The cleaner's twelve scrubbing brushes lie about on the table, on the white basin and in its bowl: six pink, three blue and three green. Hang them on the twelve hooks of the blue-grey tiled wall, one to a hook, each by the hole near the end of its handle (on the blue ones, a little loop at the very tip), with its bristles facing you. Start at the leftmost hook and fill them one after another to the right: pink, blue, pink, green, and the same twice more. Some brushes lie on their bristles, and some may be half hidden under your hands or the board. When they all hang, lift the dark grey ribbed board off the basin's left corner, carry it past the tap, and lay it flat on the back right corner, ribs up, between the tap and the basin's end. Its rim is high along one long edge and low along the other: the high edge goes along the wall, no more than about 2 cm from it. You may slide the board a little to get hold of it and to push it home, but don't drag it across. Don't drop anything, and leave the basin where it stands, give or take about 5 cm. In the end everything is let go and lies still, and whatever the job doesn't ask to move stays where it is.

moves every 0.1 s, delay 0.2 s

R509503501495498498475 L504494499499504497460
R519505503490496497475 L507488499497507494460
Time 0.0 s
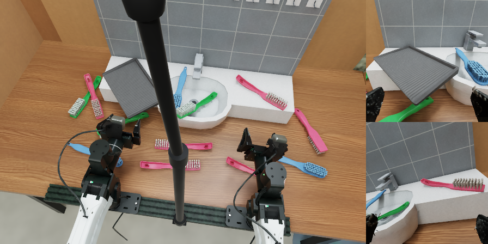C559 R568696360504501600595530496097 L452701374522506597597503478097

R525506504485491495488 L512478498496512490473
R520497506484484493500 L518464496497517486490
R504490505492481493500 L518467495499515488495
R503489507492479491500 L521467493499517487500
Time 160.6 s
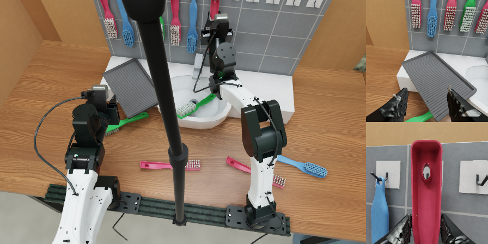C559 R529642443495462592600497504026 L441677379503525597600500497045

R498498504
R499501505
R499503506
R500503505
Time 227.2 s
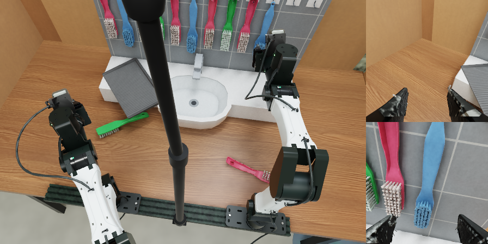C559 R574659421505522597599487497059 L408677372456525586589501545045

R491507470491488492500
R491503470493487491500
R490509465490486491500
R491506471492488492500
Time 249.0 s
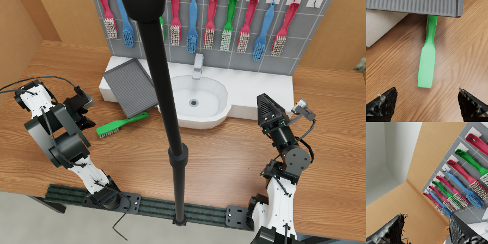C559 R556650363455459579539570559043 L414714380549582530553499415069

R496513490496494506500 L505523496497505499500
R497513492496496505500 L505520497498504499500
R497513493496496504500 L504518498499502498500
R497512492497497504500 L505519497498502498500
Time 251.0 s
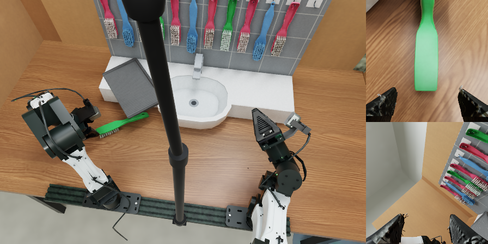C559 R551654354450453573520576562043 L414731379550583524546498411069

hold
hold
L507510504
L511519507499499501500
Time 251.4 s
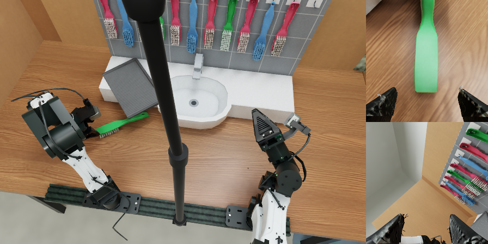C559 R551654354450453573520576562043 L415730379550583525546498411069

L515522506
L510514502497497499500
L507511502497496499500
L505511504498497500500
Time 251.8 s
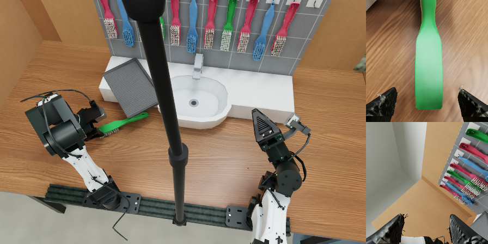C559 R551655354450454573520576562043 L418736382550583525544501410069

L507511503498497500500
L506510502497497500500
L504508501498497500500
L503508502498497500500
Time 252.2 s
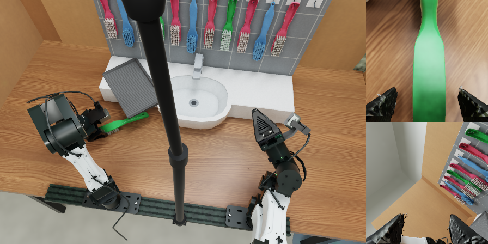C559 R551655354450454573520576562043 L421740383549583525545501411069

L503508501498497500500
L504508502498498500500
L503506501498498500500
L501504500498498500500
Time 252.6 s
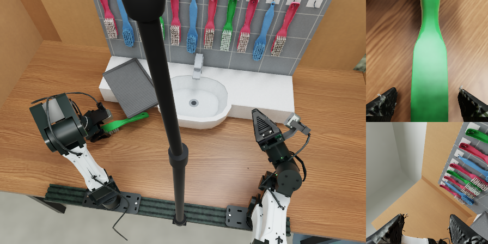C559 R551655354450454573520576562043 L422742384549583526546501411069

L499502499498498500500
L498501500498498500495
L498501500498498500495
L498500500499498500492
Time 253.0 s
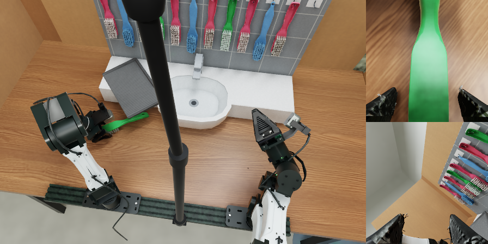C559 R551655354450454573520576562043 L423743384549583525546500411068

L498500500499499501492
L498500500500499501492
L498500500500500501492
L498500500500500501492
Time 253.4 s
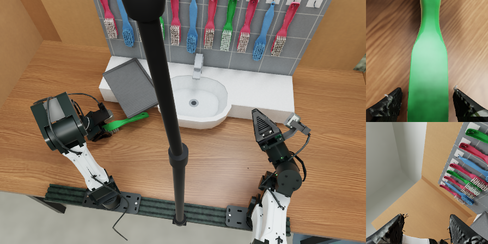C559 R551655354450454573520576562043 L423744384549583525547499412057

L498500500500500501492
L498500500500500501492
L499500500500500501492
L499499501500500501492
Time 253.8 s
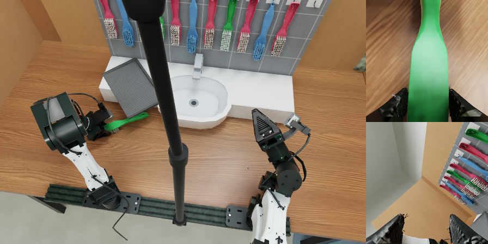C559 R551655354450454573520576562043 L423744384549584525547499412044

L499499501500500500492
L499499501500500500492
L500499501501500500492
L500499501501500500495
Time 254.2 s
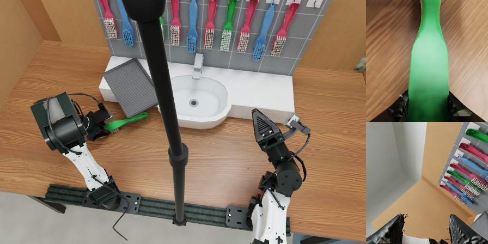C559 R551655354450454573520576562043 L423744384548584525547499412035

L500499501500500500495
L500499501500500500506
hold
hold
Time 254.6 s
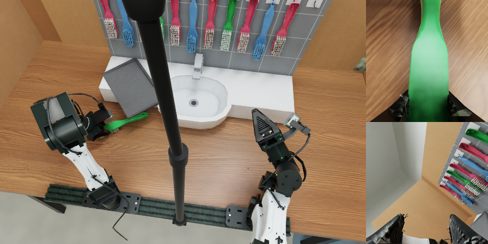C559 R551655354450454573520576562043 L423744384548584525547499412034

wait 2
L503486495
L505472490
L511470480
L514475475505500502500
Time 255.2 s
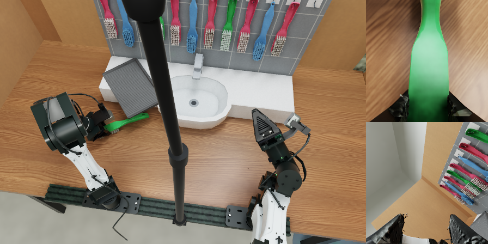C559 R551655354450454573520576562043 L423743382549584523548496412034

L521485464
L518494470
L519492473501499496500
L522489471502498494500
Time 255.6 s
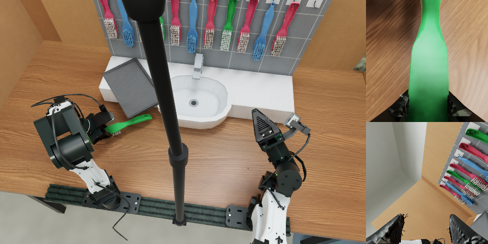C559 R551655354450454573520576562043 L428734375547584526548500412034

L528484466503496491500
L520487478504497492500
L528480479505494487500
L539473475505492481500
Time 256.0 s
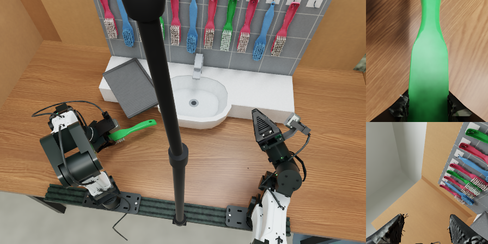C559 R551655354450454573520576562043 L434731365549583527549500413034

L552463478506492477500
L556458489505493474500
L562458499501496471500
L565459503496497469500
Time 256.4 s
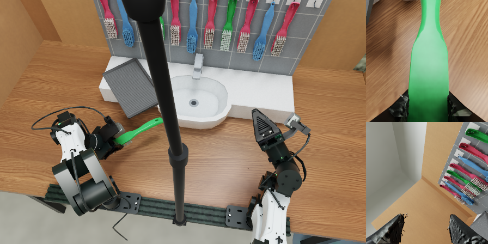C559 R551655354450454573520576562043 L445722358557574535554498416034

L566459501492499469500
L565459495486499468500
L562461486481502469500
L559463479476504471500
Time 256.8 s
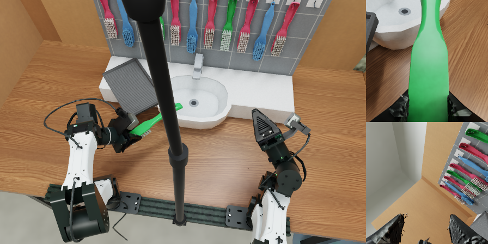C559 R551655354450454573520576562043 L465708361573557537549493413034

L556466473474507474500
L552467470473509477500
L548470471472510481500
L546471475472512484500
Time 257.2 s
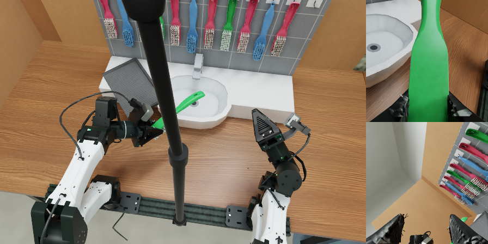C559 R551655354450454573520576562043 L485694357589539524536473411034

L543471482473513487500
L541468487475514488500
L538465493478516490500
L536464494479518492500
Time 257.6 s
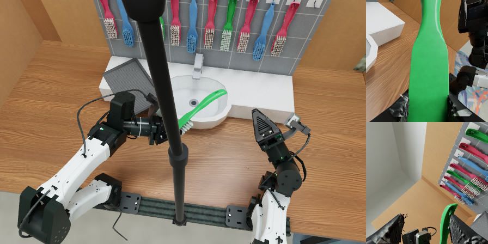C559 R551655354450454573520576562043 L502684351597525504516450415034

L535463496481520492500
L534463496482521492500
L528468495484519494500
L523473494485517496500
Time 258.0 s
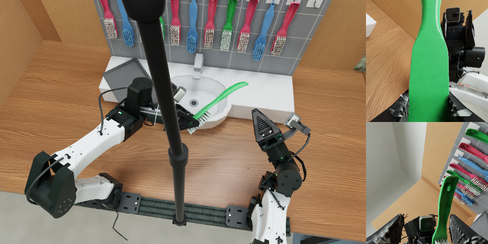C559 R551655354450454573520576562043 L515674352598515483497433425034

L512482493490512497500
L505489493493508499500
L500494494496505500500
L501494496499503499500
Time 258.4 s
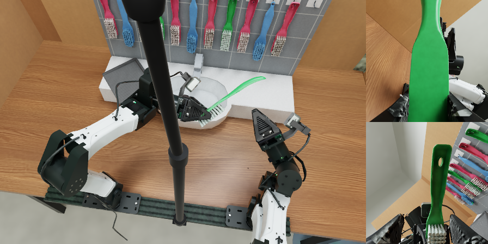C559 R551655354450454573520576562043 L522667352595506469484425436034

L501495497
L501495497
L501496498
L501497499
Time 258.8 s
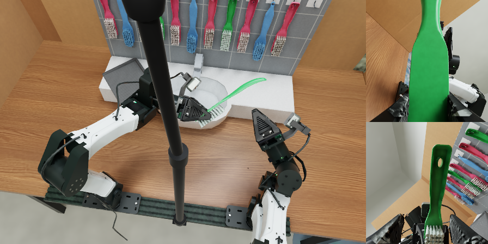C559 R551655354450454573520576562043 L522666350594506466483423439034

L500498500
hold
hold
hold
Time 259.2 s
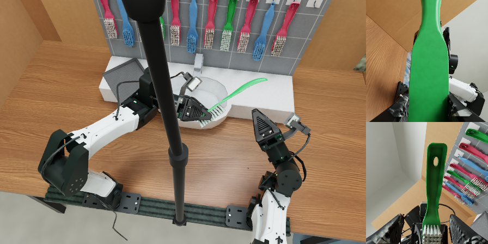C559 R551655354450454573520576562043 L522665350594505465481423438034

R495497509497501501500
R490495517494502501500
R485483519499503498500
R487469515506505495500
R491471516506506496500
R494478517504506497500
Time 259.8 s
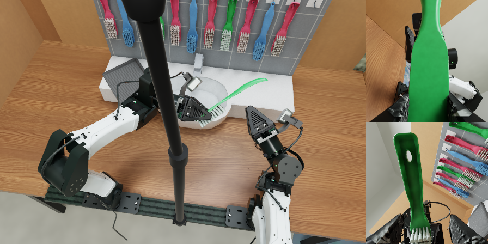C559 R547658360451461578516584552043 L522665350594505465481423438034

R495482513503505497500
R496482510504503498500
R496481507505502498500
R495482507504501498500
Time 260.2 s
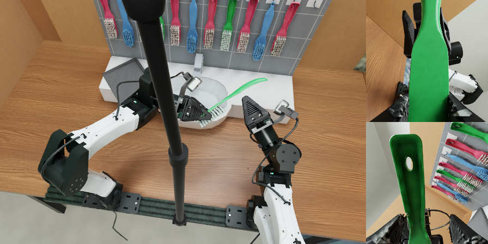C559 R545655365453463580519584550043 L522665350594505465481423438034

R493481505505500498500
R493481505505500498500
R493483506504500499500
R494483503505499499500
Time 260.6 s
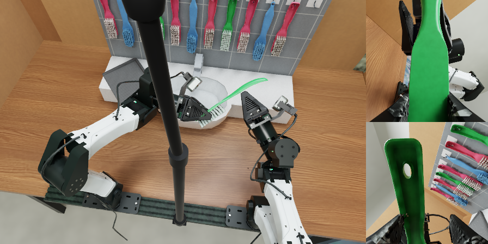C559 R544653368454463581520584550043 L522665350594505465481424438034

R495484501505499499500 L500500498
R495484499504499498500 L500501498
R495484499504499498500 L500501497
R495484498505499499500 L500501498
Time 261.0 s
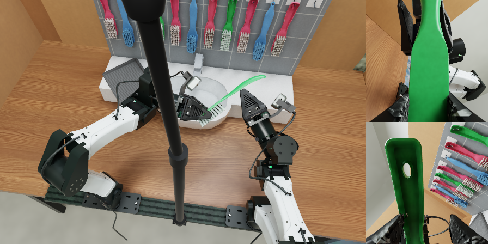C559 R544653370455463581521584550043 L522665351594505466482424438034

R496484498505499499500 L500501498
R496486498504499499500 L500501497
R497488497504499499500 L500502498
R498494498 L500502498
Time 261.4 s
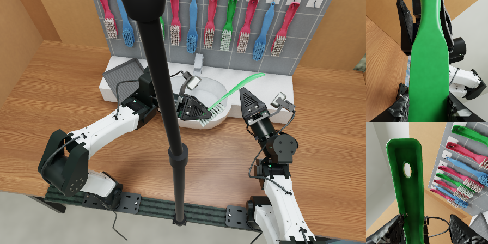C559 R543651370455462581521583551043 L522665351594505466481425437034

L500502501
R499504501 L501502502
R500504501 L501502503
R500504500 L500502503
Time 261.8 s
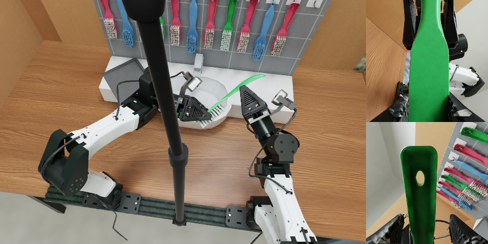C559 R543648369454459579521581554043 L522665350593505464480424438034

R500504500 L500502503
R500504500 L500502502
R500504500 L500502502
R500503500 L500501502
R500503500 L500501502
R500503501
R500504501
R500504501
R500503501
R500503501
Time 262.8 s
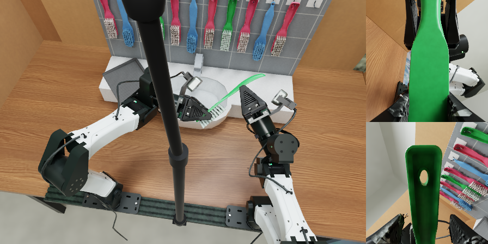C559 R543648369454459579521581554043 L522665350593505465480424438034

R500502500
hold
hold
hold
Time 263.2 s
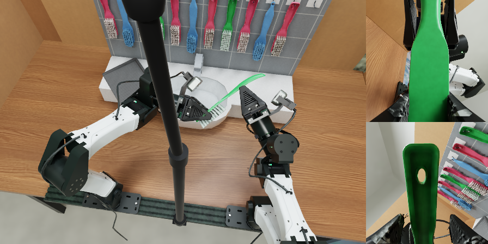C559 R543649369454460579521582554043 L522665350593505465481424438034

hold
R498499501501497499500
R496497502502494498500
R493497503502491497500
R492496503502490497500
R494494500502492498500
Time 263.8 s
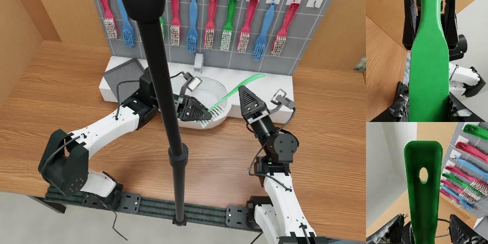C559 R542649370451459577521580556043 L522665350593505465481424438034

R496492499502495499500
R498490498502497499500
R500489498
R501488499
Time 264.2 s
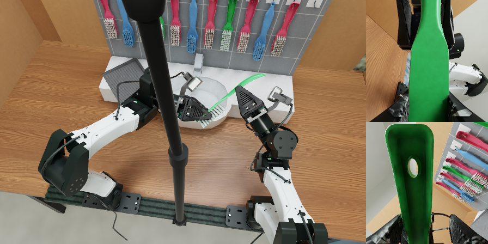C559 R540651371445461574519580556043 L522665350594505465482423439034

R501488499
R501489499
R501493500
R501496500
